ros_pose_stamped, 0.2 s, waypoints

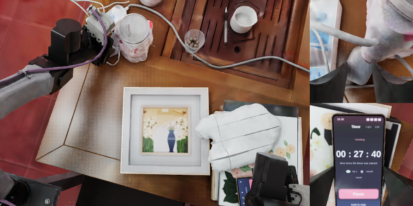R 190 -364 84, 21 -60 -77, -94 -34 2, 78. L 485 176 41, 73 -38 -57, -46 -89 0, 38. Camera 198 -49 833, 19 5 -98, 26 -97 0
right_pose: {position: {x: 0.1904, y: -0.3640, z: 0.0840}, orientation: {x: 0.773, y: -0.537, z: 0.272, w: 0.201}}
right_gripper: {position: 0.0778}
left_pose: {position: {x: 0.4848, y: 0.1758, z: 0.0413}, orientation: {x: 0.862, y: -0.209, z: 0.449, w: 0.109}}
left_gripper: {position: 0.0380}

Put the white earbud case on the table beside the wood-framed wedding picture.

right_pose: {position: {x: 0.1914, y: -0.3642, z: 0.0818}, orientation: {x: 0.775, y: -0.534, z: 0.273, w: 0.199}}
right_gripper: {position: 0.0870}
left_pose: {position: {x: 0.4793, y: 0.1750, z: 0.0385}, orientation: {x: 0.879, y: -0.145, z: 0.448, w: 0.075}}
left_gripper: {position: 0.0375}
